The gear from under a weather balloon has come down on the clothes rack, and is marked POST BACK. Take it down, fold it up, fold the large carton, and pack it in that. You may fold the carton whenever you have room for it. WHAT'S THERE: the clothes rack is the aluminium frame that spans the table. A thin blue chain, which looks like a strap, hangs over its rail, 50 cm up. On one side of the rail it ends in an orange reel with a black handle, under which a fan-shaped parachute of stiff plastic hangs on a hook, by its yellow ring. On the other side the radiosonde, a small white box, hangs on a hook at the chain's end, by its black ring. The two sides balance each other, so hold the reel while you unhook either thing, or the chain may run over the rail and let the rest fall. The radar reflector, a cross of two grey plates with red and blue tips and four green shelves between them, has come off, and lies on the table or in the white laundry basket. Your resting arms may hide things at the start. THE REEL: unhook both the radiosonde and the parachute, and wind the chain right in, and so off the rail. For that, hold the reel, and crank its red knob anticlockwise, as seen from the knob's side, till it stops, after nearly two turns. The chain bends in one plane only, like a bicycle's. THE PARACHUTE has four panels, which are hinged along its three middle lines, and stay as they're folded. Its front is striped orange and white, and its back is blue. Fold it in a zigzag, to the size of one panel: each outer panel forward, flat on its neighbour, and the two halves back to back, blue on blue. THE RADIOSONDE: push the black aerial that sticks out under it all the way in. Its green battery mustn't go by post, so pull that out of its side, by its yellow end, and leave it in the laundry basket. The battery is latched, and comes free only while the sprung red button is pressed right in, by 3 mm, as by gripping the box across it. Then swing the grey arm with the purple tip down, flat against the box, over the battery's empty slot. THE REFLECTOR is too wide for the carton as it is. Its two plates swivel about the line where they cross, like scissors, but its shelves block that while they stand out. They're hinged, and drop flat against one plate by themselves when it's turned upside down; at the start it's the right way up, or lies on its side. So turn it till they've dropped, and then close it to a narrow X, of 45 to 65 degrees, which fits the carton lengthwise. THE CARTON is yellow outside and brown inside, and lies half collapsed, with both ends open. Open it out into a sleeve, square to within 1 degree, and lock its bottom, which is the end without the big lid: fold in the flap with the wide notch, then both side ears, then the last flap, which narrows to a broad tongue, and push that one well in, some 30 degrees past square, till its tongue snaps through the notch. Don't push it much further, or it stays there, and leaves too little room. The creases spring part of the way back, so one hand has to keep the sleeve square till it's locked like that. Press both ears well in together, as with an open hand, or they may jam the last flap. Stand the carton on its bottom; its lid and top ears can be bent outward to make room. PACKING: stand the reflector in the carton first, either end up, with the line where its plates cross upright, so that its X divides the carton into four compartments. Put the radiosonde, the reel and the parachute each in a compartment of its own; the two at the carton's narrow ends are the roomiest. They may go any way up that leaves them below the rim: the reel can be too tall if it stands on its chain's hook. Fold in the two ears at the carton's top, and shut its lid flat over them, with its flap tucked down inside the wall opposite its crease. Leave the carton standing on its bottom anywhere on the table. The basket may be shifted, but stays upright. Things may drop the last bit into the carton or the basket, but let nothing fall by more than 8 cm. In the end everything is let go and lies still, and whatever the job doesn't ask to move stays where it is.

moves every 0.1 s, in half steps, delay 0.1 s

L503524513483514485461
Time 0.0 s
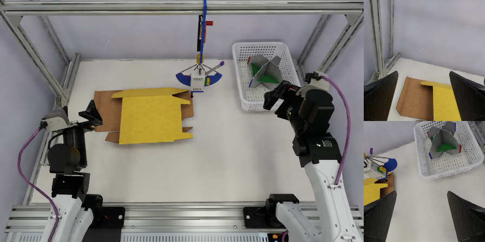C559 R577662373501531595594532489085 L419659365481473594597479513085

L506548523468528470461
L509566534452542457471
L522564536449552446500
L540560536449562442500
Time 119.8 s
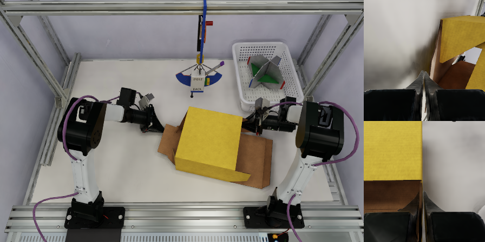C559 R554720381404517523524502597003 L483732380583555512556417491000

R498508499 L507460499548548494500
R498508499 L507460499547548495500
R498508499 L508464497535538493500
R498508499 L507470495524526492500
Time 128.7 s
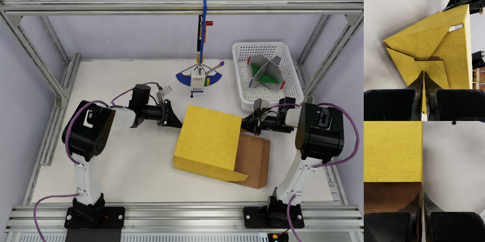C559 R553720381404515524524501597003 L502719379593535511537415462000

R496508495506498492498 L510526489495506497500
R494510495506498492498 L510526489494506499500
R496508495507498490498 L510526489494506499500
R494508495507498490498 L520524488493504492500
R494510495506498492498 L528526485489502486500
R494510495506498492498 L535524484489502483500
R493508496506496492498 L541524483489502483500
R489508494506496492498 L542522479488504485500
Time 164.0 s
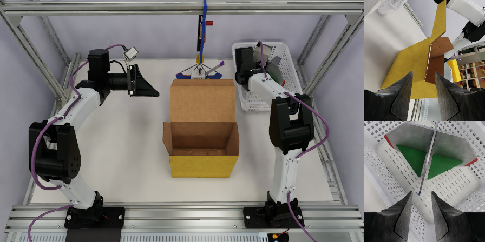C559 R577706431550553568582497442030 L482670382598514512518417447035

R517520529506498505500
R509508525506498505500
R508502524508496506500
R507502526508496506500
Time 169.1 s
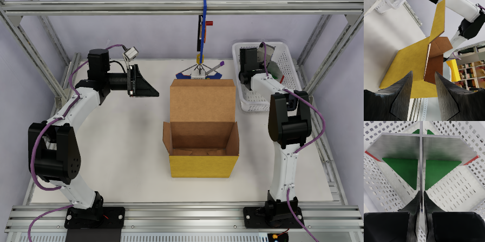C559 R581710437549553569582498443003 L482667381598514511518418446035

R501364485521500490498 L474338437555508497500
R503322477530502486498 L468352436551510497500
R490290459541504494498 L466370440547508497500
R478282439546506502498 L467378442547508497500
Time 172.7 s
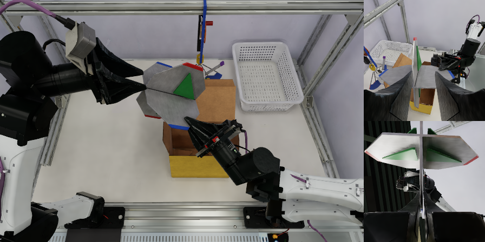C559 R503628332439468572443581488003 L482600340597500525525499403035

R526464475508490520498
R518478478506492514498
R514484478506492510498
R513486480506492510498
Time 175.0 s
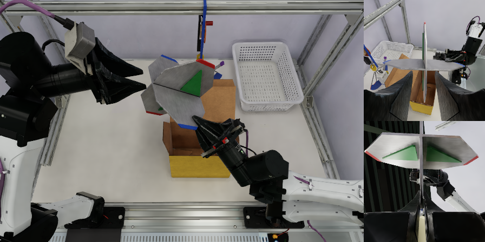C559 R507622329440459569435575489003 L482600340597499526526499403035

L533488501507494504500
L533484506509490505500
L530488516509486505500
L527494521508486506500
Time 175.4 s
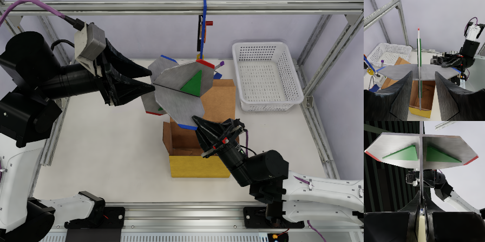C559 R507622329440459569435575489003 L488598338597499524525501403035

L527500525506488505500
L528504528507490504500
L527506525505492503500
L525502522506494501500
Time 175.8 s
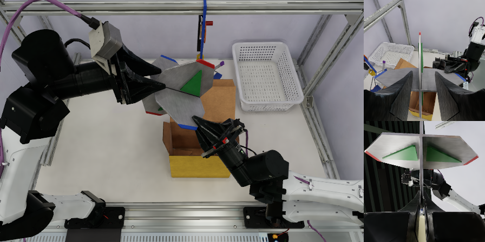C559 R507622329440459568435575488003 L493599339596501528528502404035

L525502522506494501500
R498504499 L518500521506496501500
L518500521506496501500
L518500521509498500500
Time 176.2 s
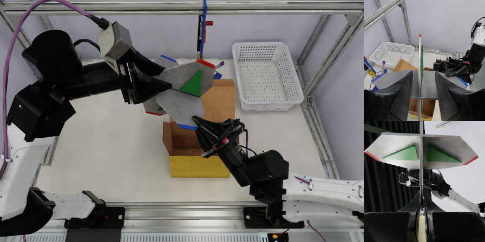C559 R507622329440459568435575488003 L496600341596502529529501404035

L520498517509498500500
L523498516509500500500
L519498515507498499500
L513498514507498499500
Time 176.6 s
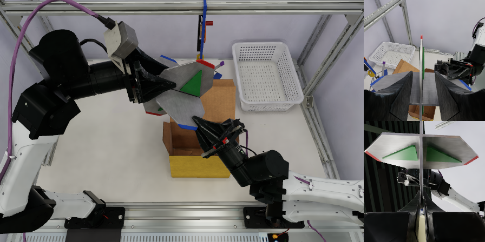C559 R507622329440459568435575488003 L498601342596502529529502404035

L508496511507498499500
L504494509507500499500
L505494507507500499500
L505494507507500499500
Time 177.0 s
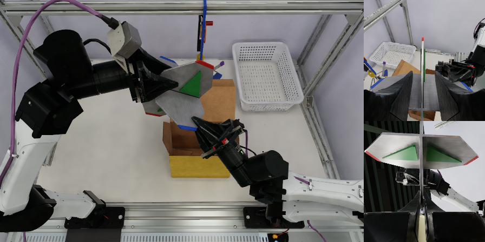C559 R506623329439459568435575488003 L499601342595502530530502405035

L505494507507500499500
L505494507507500499500
L505494507507500499500
L505496507507500499500
L505496507506500501500
L505496507506500501500
L504494505506500501500
L504494505506500501500
L504494505507502499500
L504494505507502499500
L504494505507502499500
L505494503506502501500
L505494503506502501500
L504494505506502501500
L504494505506502501500
L503494504507502499500
L504492502507502499500
L504492502507502499500
L504492502507502499500
L504492502507502499464
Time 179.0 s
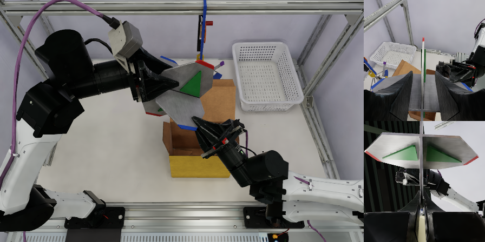C559 R507623329440459569435575488003 L499601343595502531531502405035

L504492502507502499464
L504492502507502499476
L504494502
L504494502
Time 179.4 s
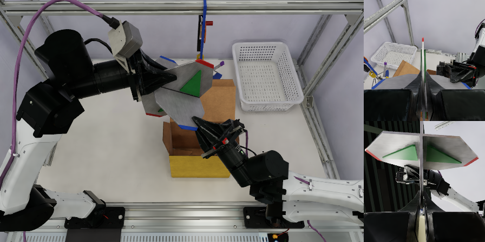C559 R507623329440459569435575488003 L499601343595502531531503405003

L504494502
L501494503
L501496503
L501496503
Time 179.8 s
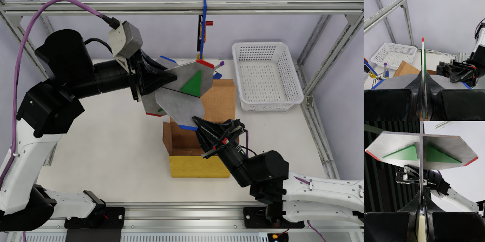C559 R507622329440459569435575488003 L499601343595502530530503405003

L501496503
L501496503
L501496503
L501496503
L501496503
L501496503
L501496503
L501496503
L501496503
L501496503
L501496503
L501496503
L503496504
L501496503
L501496503
L501496503
L502496501
L501496503
L501496503
L501496503
L502496501
L501496503
L503496499512506504497
R502498501498496499498 L503496495520514506497
L506498489525520508497
R500498500496494498498 L504500488528524510497
R497498501496494498498 L503498486530526511497
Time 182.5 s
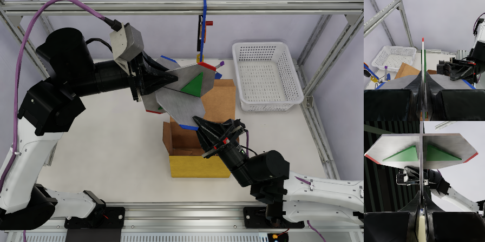C559 R507622329440459569435575488003 L500601342597502524524510403003

R496498498496494498498 L499500484530526511497
R496496498496492498498 L498498483533526510497
R496494495495490497498 L496498478536528509497
R496492495494488499498 L496496478537530510497
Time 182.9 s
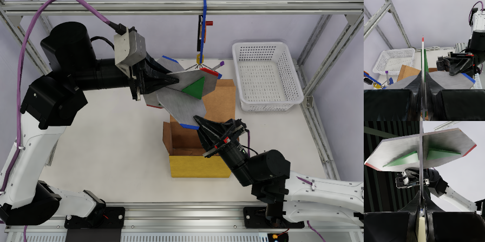C559 R508623330440461570436576487003 L501602341599505514513521403003

R497488494494488499498 L495494475538532509497
R495484493495486502498 L494492472539532507497
R494484490495486502498 L493490469542534506497
R495484488495484504498 L493488469536528505497
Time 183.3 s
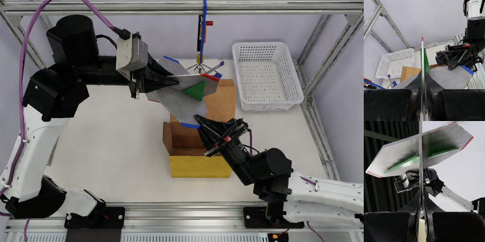C559 R508624331439464571438578486003 L501604340599510504501531405004

R496482487496486507498 L496484473527522500497
R494482486496484507498 L495484475522518498497
R495482484496484507498 L494482477519514494497
R497478485498486508498 L494480477517514493497
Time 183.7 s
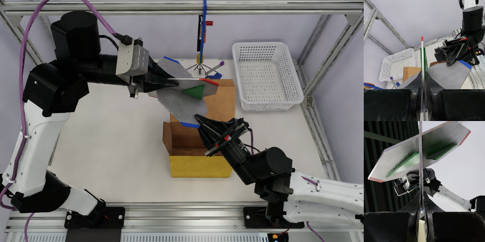C559 R508624331439465571439578486003 L501605340599514499494537407003

R497476485497486510498 L496478478515512492497
R497478485498486508498 L496478478515512492497
R497476485497486510498 L496478478515512492497
R499476484497486510498 L496478478514512494497
R497478485498486508498 L496478478514512494497
R497476485497486510498 L496478478515512492497
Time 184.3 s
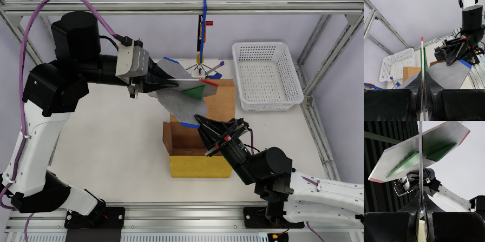C559 R508624331438465571440578486003 L501605339599514499493538408003

R497476485497486510498 L496478478514512491497
R497476485497486510498 L495478479513512493497
R499474484499486511498 L496478478513512493497
R499474484499486511498 L496476478513512493497
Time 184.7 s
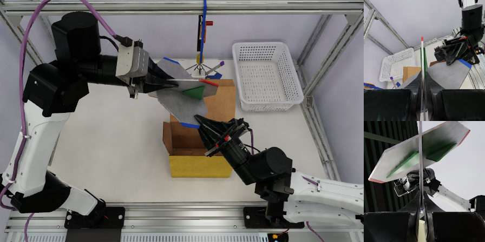C559 R508624331438466571440578485003 L501605339599514499493538408003

R499474484499486511498 L496476478514512491497
R499474484499486511498 L495476479514512491497
R499474484499486511498 L496476478513512493497
R499474484499486511498 L496476478513512493497
R498476486499486511498 L496476478514512491497
R498476486500488509498 L496476478514512491497
R498478486500488509498 L498476478515512492497
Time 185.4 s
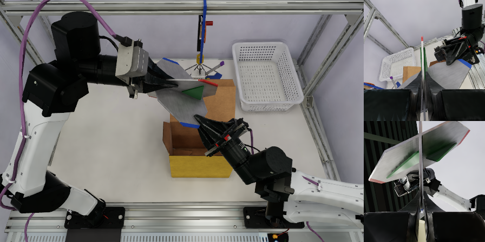C559 R508624331438466571440578484003 L500605340599514499493538408003

R499478484500490509498 L498476478515512492497
R499478484500490509498 L499478479514512491497
R498478486502490510498 L498476478514512491497
R500478487502490510498 L499478477519516494497
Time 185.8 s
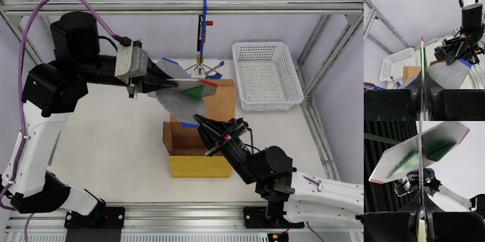C559 R508624331437467570440578483003 L500605339599514499494538408003

R501478485502490510498 L499480475522520496497
R501476485502490510498 L498480474522520496497
R503478486502492510498 L499478477521520495497
R500480487502492510498 L499478477519518494497
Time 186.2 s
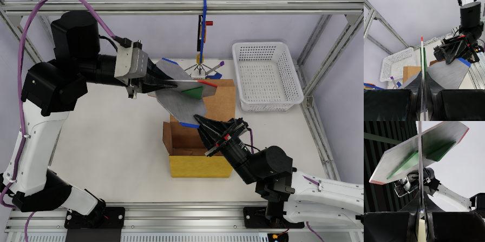C559 R508624331437467570440578483003 L500605339599516498492540409004

R503478486502492510498 L500478478517516493497
R502478488502492510498 L499478479515516492497
R503478486502492510498 L499478479515516492497
R502478488502492510498 L499478479516516490497
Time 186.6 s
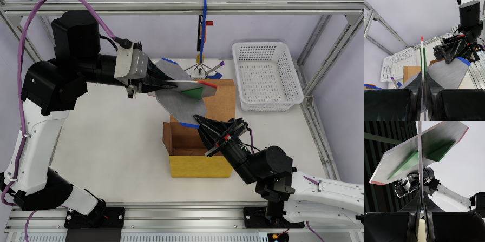C559 R508624331437467570440578483003 L500605339599516497490540409004

R502478488502492510498 L499478479515516492497
R502478488502492510498 L499478479515516492497
R502478488502492510498 L499478479515516492497
R503478486502492510498 L499478479516514490497
R503478486502492510498 L499478479516514490497
R504478488502492510498 L501478480515514492497
R502480488502492510498 L501478480514514491497
